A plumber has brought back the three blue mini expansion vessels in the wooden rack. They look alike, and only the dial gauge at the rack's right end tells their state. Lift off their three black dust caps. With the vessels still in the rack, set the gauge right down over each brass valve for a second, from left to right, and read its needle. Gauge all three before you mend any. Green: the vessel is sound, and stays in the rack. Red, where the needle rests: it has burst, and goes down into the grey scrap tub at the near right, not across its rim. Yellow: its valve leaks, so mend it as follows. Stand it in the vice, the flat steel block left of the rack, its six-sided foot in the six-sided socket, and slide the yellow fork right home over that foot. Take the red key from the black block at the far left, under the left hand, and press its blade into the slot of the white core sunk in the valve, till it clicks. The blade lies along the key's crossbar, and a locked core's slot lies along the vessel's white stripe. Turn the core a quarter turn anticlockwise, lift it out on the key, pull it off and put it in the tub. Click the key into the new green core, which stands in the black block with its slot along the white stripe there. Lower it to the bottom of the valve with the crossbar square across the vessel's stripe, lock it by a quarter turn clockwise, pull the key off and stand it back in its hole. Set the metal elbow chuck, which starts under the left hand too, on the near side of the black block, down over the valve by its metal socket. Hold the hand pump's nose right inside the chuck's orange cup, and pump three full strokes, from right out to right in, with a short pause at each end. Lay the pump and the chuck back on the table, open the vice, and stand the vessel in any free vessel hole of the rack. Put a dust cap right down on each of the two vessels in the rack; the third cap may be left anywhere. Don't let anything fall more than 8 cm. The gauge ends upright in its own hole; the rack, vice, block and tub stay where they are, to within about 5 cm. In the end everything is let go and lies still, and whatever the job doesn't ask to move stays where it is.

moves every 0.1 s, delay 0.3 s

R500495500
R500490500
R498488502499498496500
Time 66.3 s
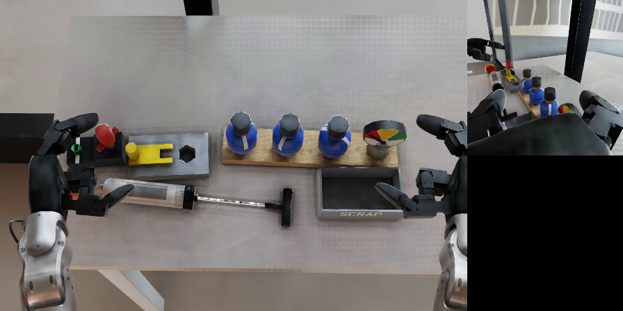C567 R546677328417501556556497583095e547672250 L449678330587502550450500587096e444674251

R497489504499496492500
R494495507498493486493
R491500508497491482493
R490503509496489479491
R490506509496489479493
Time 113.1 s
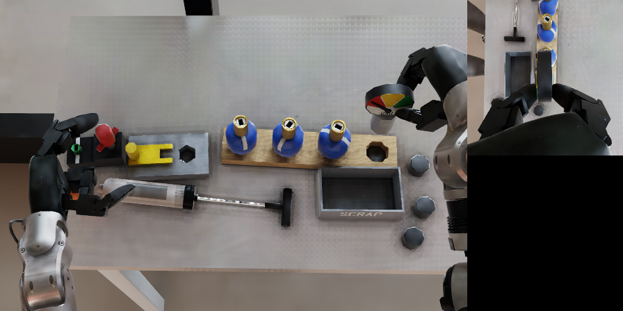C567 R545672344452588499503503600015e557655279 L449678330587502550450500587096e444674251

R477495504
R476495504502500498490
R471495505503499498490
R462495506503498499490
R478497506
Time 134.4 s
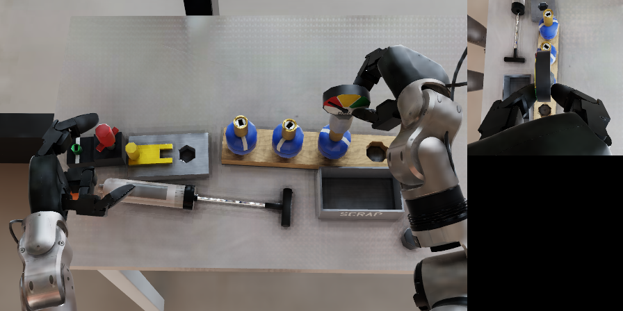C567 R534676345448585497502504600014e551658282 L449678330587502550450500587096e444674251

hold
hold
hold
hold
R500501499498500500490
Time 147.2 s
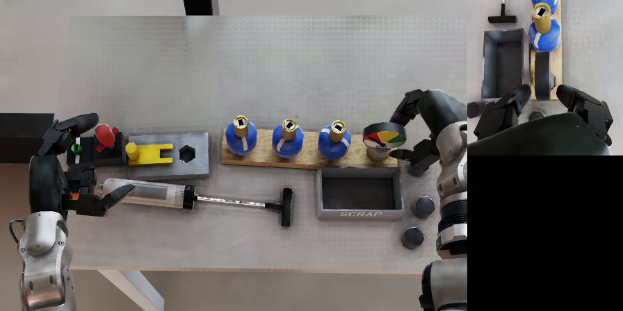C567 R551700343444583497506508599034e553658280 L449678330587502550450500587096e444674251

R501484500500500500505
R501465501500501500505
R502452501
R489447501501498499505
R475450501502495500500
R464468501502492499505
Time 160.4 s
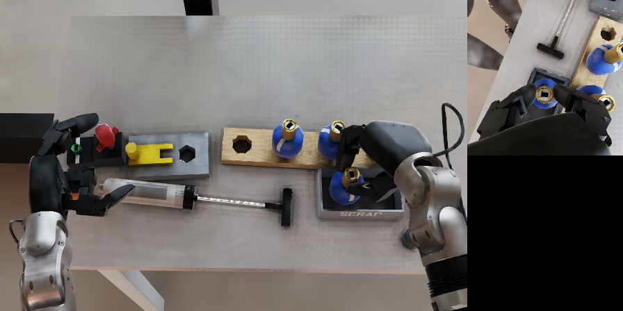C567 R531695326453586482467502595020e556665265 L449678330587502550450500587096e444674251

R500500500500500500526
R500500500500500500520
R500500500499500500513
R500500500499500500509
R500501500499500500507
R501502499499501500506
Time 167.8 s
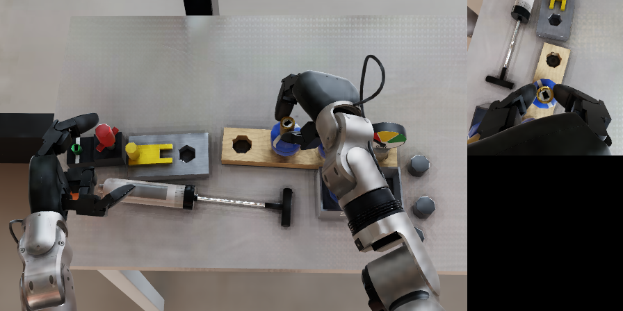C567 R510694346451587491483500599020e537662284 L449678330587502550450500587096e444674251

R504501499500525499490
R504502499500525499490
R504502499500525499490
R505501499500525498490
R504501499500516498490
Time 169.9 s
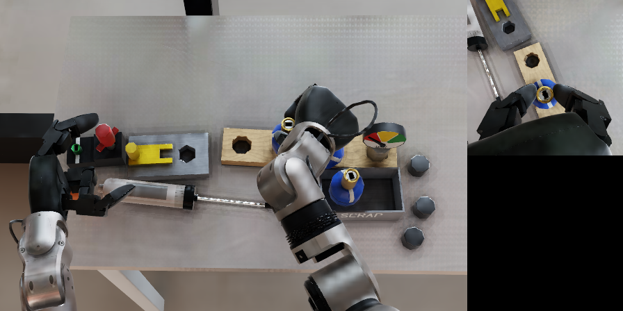C567 R510694345455586522544500590021e522664281 L449678330587502550450500587096e444674251

R496497501501498501509
R497497501501499501507
R498498501501500500506
R498498501501500500506
R499498501500500500505
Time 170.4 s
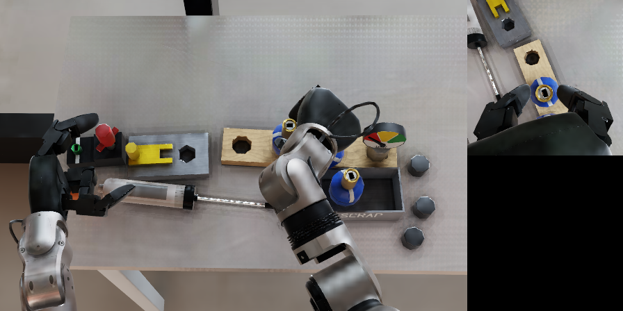C567 R511695345455587521544501590035e523664281 L449678330587502550450500587096e444674251

R500491501500500500505
R500484501500500500505
R505478497501500502505
R510476494502500503500
R519478487504500507500
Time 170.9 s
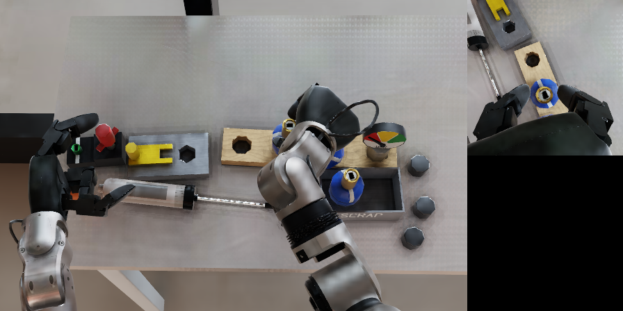C567 R511693345455587521544501590036e523664281 L449678330587502550450500587096e444674251

R526483481505500510500
R523487483505500510500
R523485484506499511500
R527485482506500512500
R534484479506501513500
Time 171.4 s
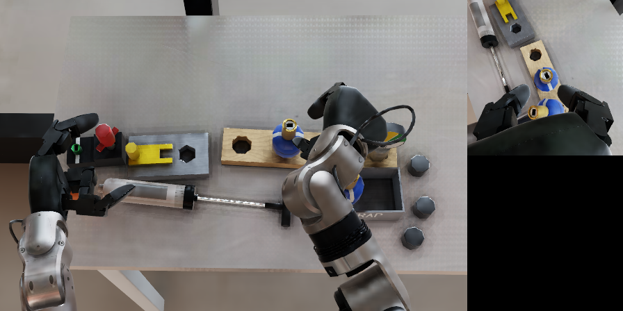C567 R518685340448582525544501590037e532667278 L449678330587502550450500587096e444674251

R522486486505500511500
R523487486505500511500
R528488483505500512500
R536486479506501513500
R526487486505500509500
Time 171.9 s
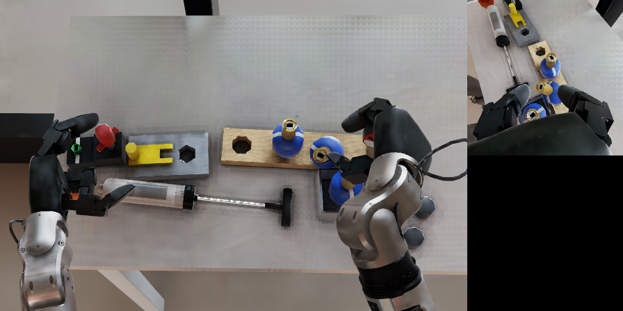C567 R528680333436571531543500590037e541671269 L449678330587502550450500587096e444674251

R526487486505500509500
R526489484505500509500
R528490482504501510500
R524490486504501508500
R519492489503501506500
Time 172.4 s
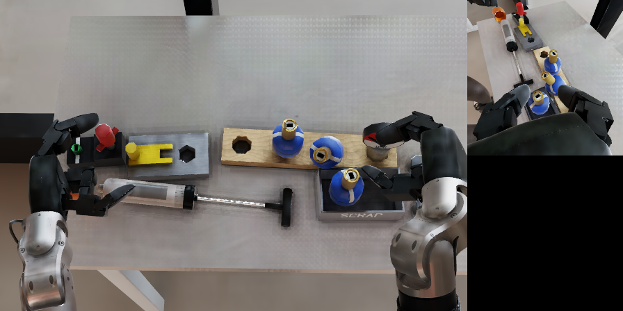C567 R539675325426558535543501590037e546672260 L449678330587502550450500587096e444674251

R516495490503501505500
R514496491502500504500
R513497492501500504500
R511498493501500503500
R512499493500501503500
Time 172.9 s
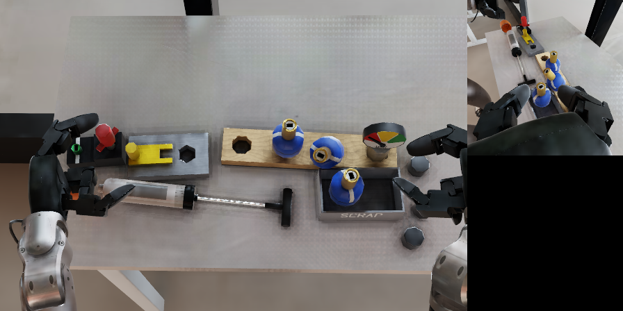C567 R546672320421548538544500590037e547672254 L449678330587502550450500587096e444674251

R511500493500501503500
R511500493500501503500
R509500494
R507501495
R505502496
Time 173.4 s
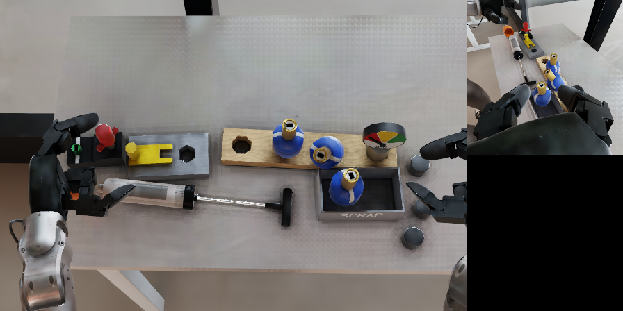C567 R550670319419543539543499590037e548672253 L449678330587502550450500587096e444674251

R504502497
R504502497
R504502497
R503502498
R502501499
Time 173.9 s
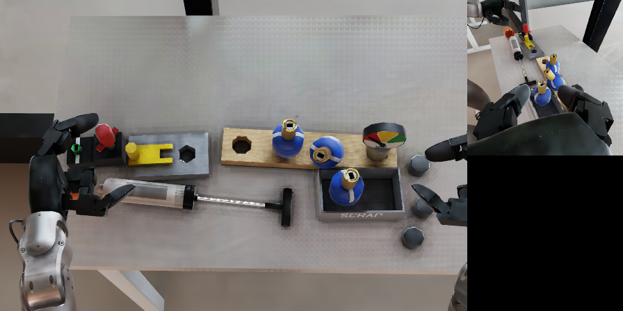C567 R551670318418542540543499590037e548672252 L449678330587502550450500587096e444674251

hold
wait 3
L500493500
L500486500
L503481501500500501500
L506480502499501502500
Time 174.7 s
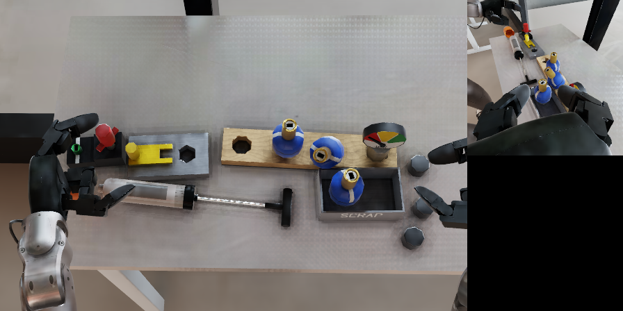C567 R551670317418542540544500590037e548672252 L449678330587502550450500587096e444674251

L516488505498502506493
L525497507496504509493
L534505509495505513487
L538509510494506516489
L534509508494505514493
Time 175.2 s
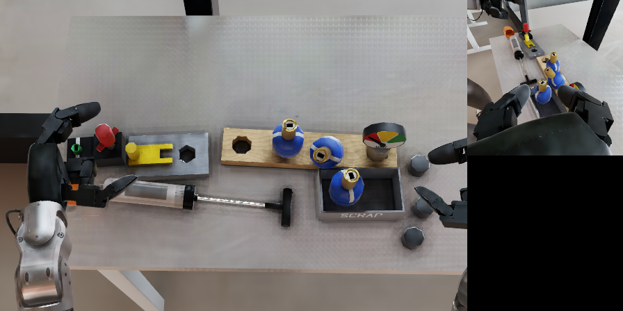C567 R551670317418542540544500590037e548672252 L453671331587506548452499588095e443673253

L534510508494505514489
L535511509494505515490
L534510509495505514492
L534512508494505514488
L536513509493505515491
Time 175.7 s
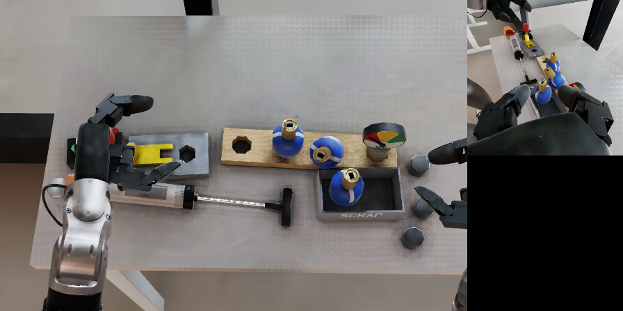C567 R551670317418542540544500590037e548672252 L468674335588526539460497592080e444673260

L533511508494505514493
L533513508494504515489
L535513509494504515490
L533510509494504514493
L532512509494504515489
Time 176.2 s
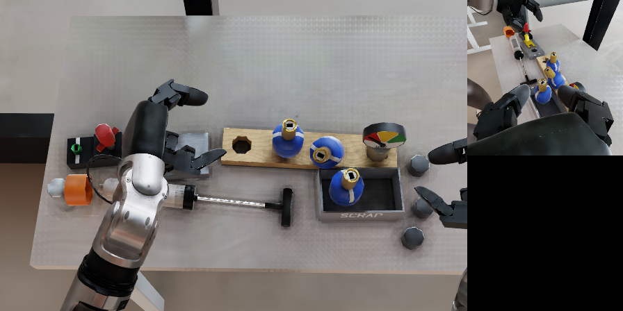C567 R551670317418542540544500590037e548672252 L483677338584546529469496595067e449671272

L531512509494504516491
L531511509495505515493
L525511508496503513491
L520509507497503511493
L517506506498502509495
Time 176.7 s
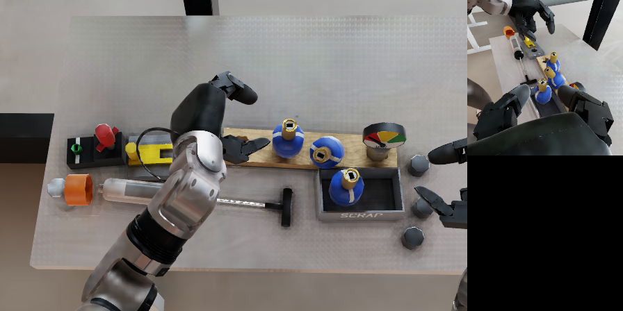C567 R551670317418542540544500590037e548672252 L499680342575564518478499597054e459666282

L514503505499502508500
L510501504499501506500
L507501504500501505500
L507502504501501504500
L507501503501501503500
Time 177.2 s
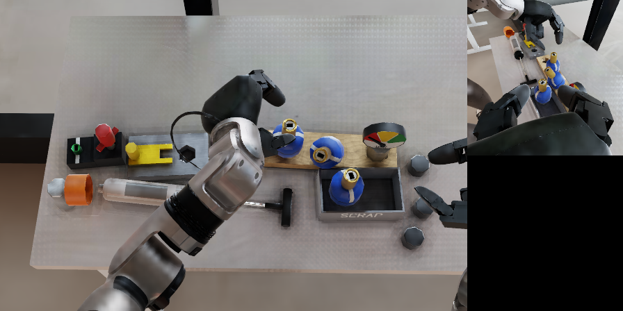C567 R551670317418542540544500590037e548672252 L507684344567574511482502598047e467660288

L505501503502501502500
L503502503502501502500
L503504503503501502500
L502503502
L502499502
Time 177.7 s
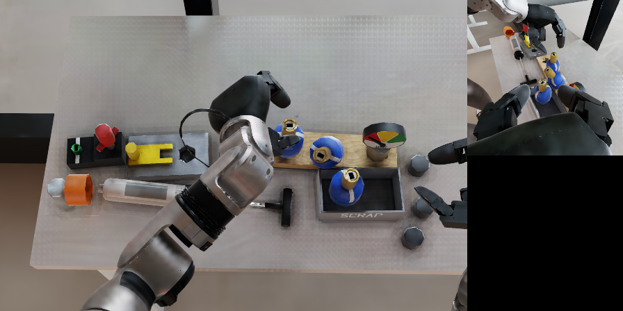C567 R551670317418542540544500590037e548672252 L509686345564576509482503598047e469659288

L502497502
L502497502
L502497502
L502496502
L501496502
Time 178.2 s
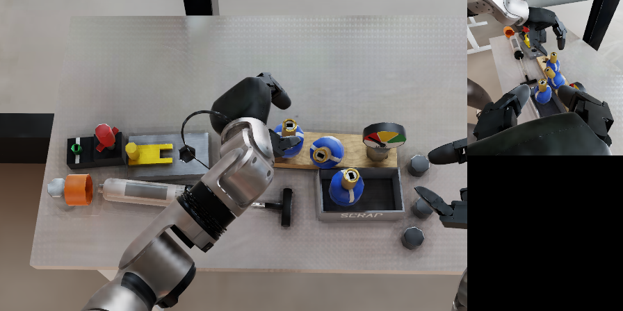C567 R551670317418542540544500590037e548672252 L509688345564576509483503598047e469659288

L501497501
hold
hold
hold
L503505500
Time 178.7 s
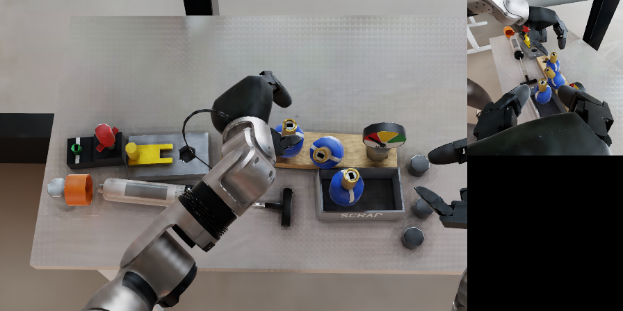C567 R551670317418542540544500590037e548672252 L509687345563577510483501599047e470659288

L504510500
L504513501
L500509501
L499509500
L499508500
L498511500
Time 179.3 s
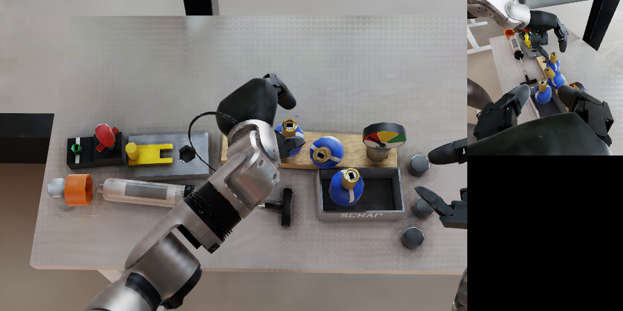C567 R551670317418542540544500590037e548672252 L511689345563577510484500599047e471659288

L499511500
L499512500
L499509499
L498505499
L499503499
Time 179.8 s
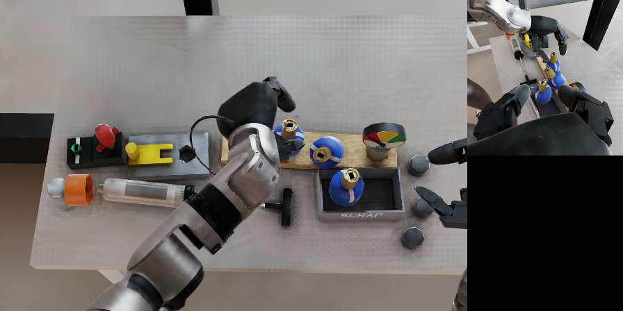C567 R551670317418542540544500590037e548672252 L511692346563577511484500599047e472659287

L499502499499500499462
L499503499499500499462
L499502499499500499473
L499502500499500499489
L499502500499500499492
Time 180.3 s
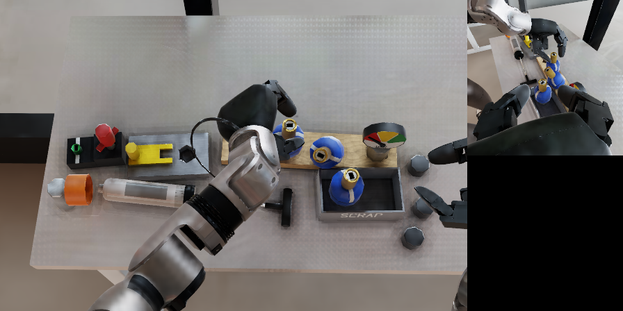C567 R551670317418542540544500590037e548672252 L511694345563577510484500599029e472659287

L499502499499500500492
L499502499499500500492
L499501499
hold
hold
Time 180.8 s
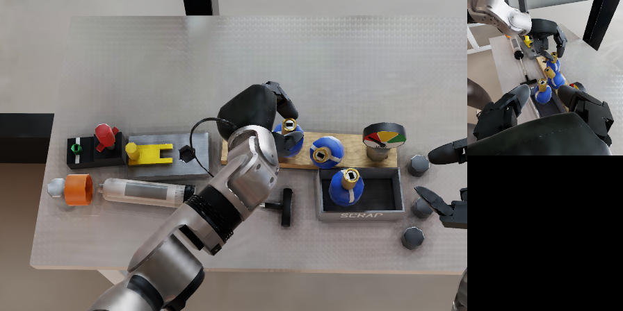C567 R551670317418542540544500590037e548672252 L511694346564576510484500599020e472659287

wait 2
L500495499
L500489499
L501483500
L502478501
L504476502503501499490
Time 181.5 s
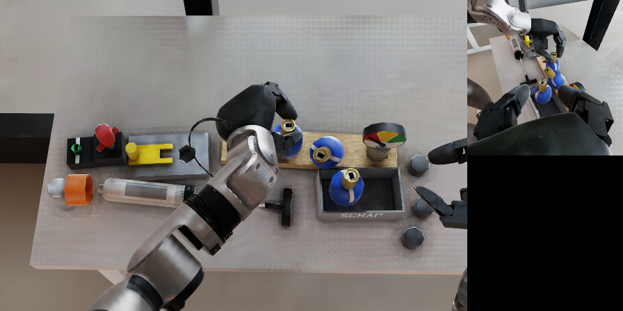C567 R551670317418542540544500590037e548672252 L510694345564577509483502599020e471659287

L504475503503501499490
L502478503504501499490
L500480503504502499490
L495485503504503500490
L493489502503505500490
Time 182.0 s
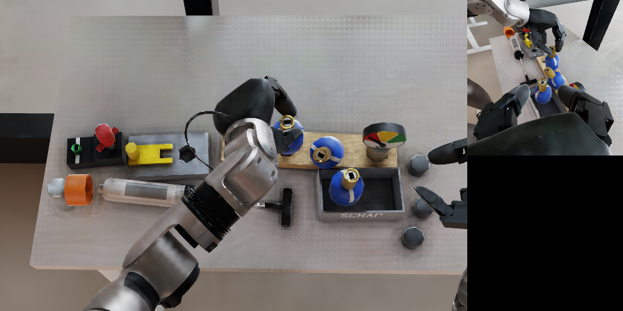C567 R551670317418542540544500590037e548672252 L510688344564577508483504598019e470659288

L481491502503509499490
L471492500503513499490
L477492501503510499490
L482490499504512498490
L478490499503514497490
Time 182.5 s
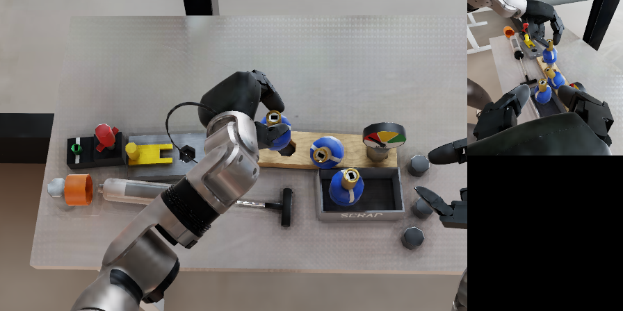C567 R551670317418542540544500590037e548672252 L503685345563577505489504599019e463659289

L463491502504515498490
L479490501504511497490
L480489501504512497490
L475488502504512497490
L465488505504512498490
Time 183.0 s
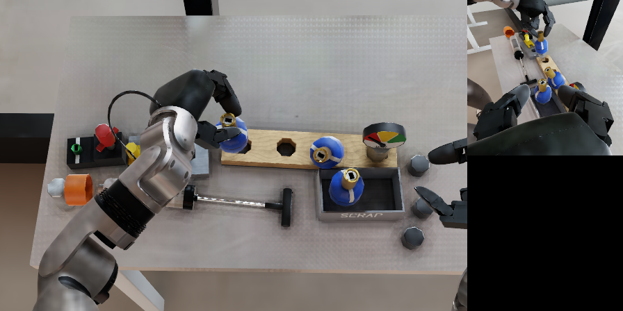C567 R551670317418542540544500590037e548672252 L488686344563578494505504600019e447658287

L479489505504508497490
L484489504504508497490
L483490504504506497490
L482490505504505498490
L486493506504504497490
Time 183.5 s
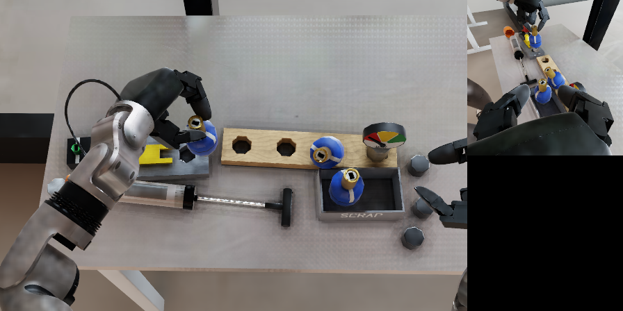C567 R551670317418542540544500590037e548672252 L478685342561577483522504597019e438655285

L490496506504503497490
L492496507504501498490
L494496507503500498490
L496497507503499498490
L497499506504499498490
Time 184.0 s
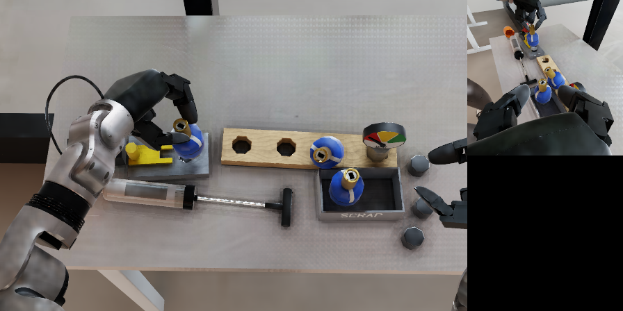C567 R551670317418542540544500590037e548672252 L473687342561577478530503595019e436655284

L499499506504499498490
L499497506504499498490
L499494507504499499490
L499493506504499499490
L499493506504499499490
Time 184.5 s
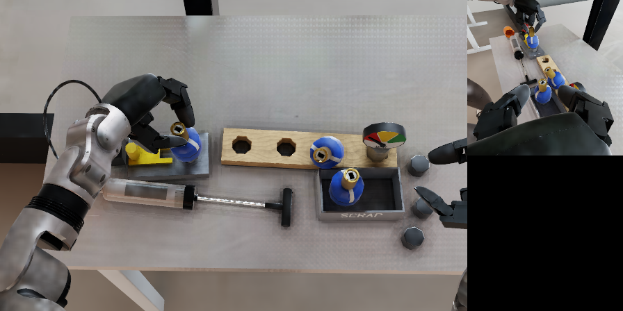C567 R551670317418542540544500590037e548672252 L472689342561576478530504595019e436655284

L499492506504499499490
L499492506504499499490
L499492505503500499490
L500493505
L500496503
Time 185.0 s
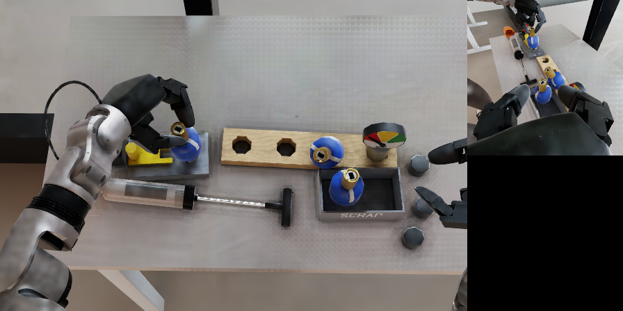C567 R551670317418542540544500590037e548672252 L472690342561576479530503595019e436655284

L499499501
hold
hold
L500501500499501502490
L500502499498501505490
